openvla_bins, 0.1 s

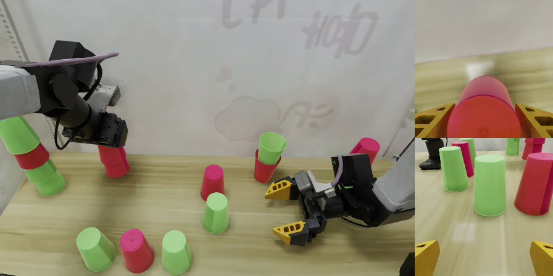R 143 159 552, -99 15 7, -6 -70 72, 75. L -225 -1 579, 4 30 95, 99 11 -8, 47. Camera 544, 2 -71 -71

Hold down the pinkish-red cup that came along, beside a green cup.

128 128 128 128 128 128 206 128 130 125 123 127 129 100
